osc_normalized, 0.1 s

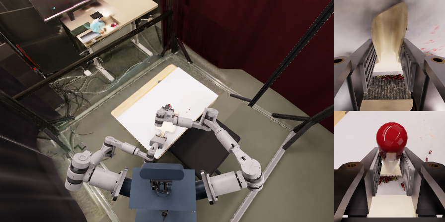R 536 -7 208, 71 -17 -68, -23 -97 0, 21. L 380 45 26, 63 -15 -76, 24 97 0, 25. Camera -102 -26 1373, 46 3 -89, 3 -100 -1

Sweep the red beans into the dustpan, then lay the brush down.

[-0.038, 0.009, -0.002, 0.000, 0.000, 0.000, 1.00, 0.000, 0.000, 0.000, 0.000, 0.000, 0.000, 1.00]
